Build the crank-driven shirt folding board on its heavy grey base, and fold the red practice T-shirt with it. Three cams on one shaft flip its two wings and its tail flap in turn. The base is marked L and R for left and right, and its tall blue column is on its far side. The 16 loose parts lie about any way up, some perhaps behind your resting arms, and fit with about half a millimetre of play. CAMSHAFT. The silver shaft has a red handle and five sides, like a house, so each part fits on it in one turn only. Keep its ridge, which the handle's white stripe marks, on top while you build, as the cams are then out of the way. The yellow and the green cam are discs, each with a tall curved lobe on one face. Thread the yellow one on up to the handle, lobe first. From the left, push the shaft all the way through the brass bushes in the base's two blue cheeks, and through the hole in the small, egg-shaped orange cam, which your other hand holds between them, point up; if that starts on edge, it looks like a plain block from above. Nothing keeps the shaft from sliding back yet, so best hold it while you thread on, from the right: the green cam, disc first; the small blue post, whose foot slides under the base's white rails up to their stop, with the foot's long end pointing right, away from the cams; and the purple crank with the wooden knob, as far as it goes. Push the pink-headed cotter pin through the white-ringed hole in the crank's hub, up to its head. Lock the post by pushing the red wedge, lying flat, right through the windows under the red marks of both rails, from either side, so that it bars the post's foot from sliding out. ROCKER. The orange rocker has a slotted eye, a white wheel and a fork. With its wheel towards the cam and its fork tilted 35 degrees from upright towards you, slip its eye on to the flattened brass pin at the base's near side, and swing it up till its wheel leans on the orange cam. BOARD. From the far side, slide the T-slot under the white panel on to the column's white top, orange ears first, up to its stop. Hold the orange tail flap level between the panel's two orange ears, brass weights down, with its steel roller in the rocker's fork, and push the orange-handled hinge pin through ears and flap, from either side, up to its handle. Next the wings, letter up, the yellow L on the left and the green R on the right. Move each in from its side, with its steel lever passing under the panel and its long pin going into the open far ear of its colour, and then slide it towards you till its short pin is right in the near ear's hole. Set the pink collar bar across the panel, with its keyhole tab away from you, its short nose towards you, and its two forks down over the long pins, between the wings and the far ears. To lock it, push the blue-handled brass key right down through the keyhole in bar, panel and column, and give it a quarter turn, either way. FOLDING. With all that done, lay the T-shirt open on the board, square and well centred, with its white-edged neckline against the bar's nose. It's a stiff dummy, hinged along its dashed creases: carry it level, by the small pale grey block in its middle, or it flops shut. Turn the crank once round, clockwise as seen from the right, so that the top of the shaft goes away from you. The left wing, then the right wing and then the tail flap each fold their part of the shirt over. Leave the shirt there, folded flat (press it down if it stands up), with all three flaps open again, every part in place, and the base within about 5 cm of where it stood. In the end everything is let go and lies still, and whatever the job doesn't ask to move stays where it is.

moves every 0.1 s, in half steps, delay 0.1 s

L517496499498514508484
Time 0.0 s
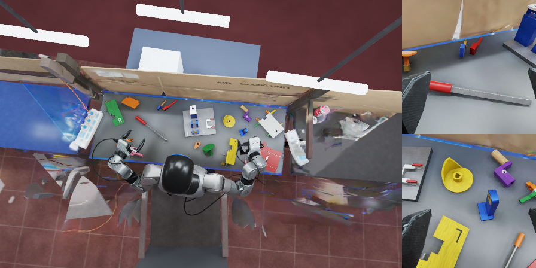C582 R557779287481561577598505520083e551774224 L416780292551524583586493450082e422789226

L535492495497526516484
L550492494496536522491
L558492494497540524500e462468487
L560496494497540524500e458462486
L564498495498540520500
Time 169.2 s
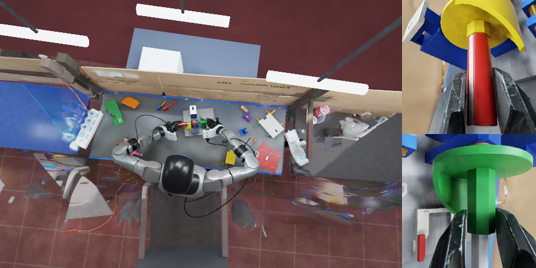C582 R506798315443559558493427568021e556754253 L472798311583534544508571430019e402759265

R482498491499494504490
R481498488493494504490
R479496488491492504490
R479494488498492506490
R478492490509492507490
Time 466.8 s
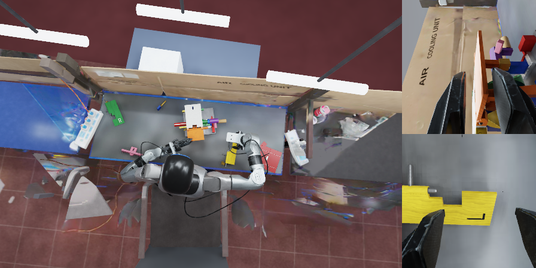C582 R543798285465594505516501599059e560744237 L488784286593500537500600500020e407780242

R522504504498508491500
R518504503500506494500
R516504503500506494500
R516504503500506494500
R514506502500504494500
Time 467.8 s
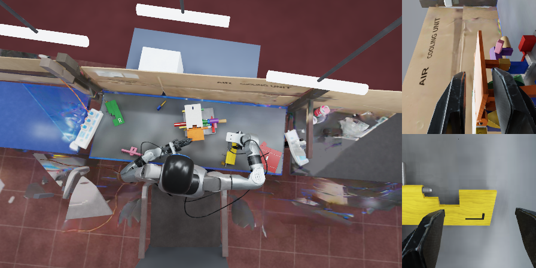C582 R543801286466594506518500598059e560746238 L488784286593500537500600500020e407780242

R508510500499502496500
R508510500
R508508500
R510506501 L490500493
R511506499 L481500488
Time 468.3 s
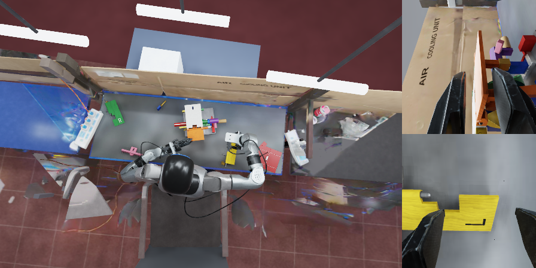C582 R542802286466594506517500599059e560747238 L487784286593500537500600499020e407780241

R511504499499504498500 L481496486
R510502501 L486492490
R512502501 L488494490
R514500502 L491496489
R514500502499504496500 L492496491
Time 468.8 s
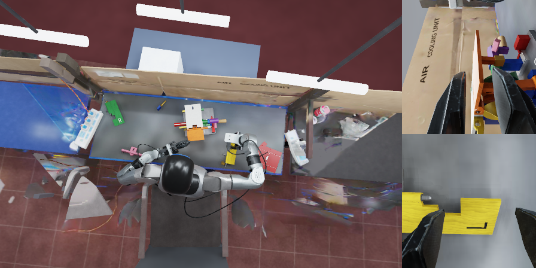C582 R541803286465594505516500599059e560747238 L483784283593500537500600499020e404776238

R514500502499504496500 L492496491
R514500502499504496500 L492498491
R514500502499504496500 L492500491
R514500502499504496500 L494500492
R514500502500504494500 L497500495
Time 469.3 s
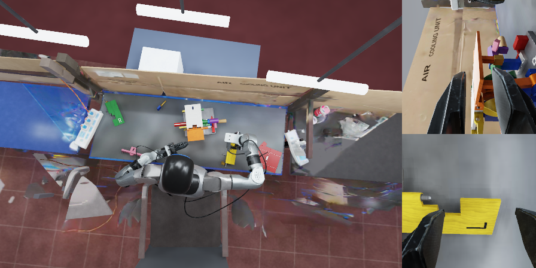C582 R542803286465593505516500599059e560747238 L482784281593500537500600499020e403774237

R512500501
R508500502
R506498502
R506498502
R504498501
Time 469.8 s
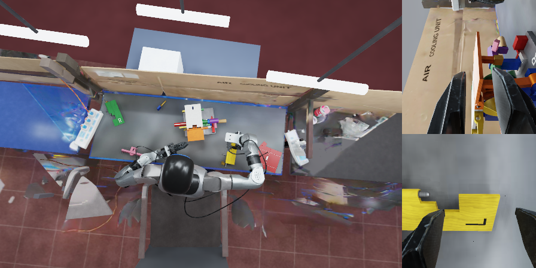C582 R542803286466594506518500598059e560747238 L482784281593500537500600500020e403774236

R504498501
R504498501
R506498502
R506498502
R504498501
R504500501
R504500501
R504498501
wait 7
R498510499
R496520501
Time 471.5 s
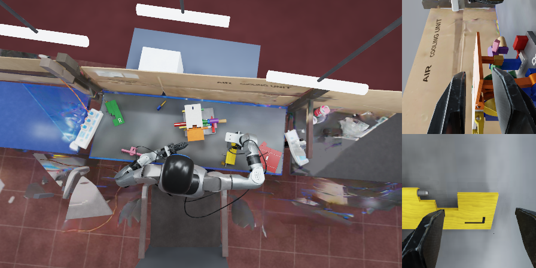C582 R543803286467594506518500598059e560748238 L482784281593500537500600500020e403774236

R492522500
R494520498
R496514499
R494516498
R494516500
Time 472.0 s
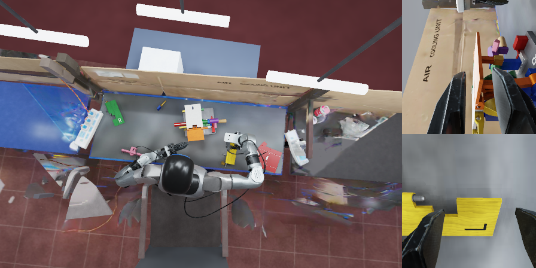C582 R542806286467594506518500598059e560750239 L482784281593500537500600500020e403774236

R494518500
R494516498
R496514501
R496510499499500502460
R496508499499500502460
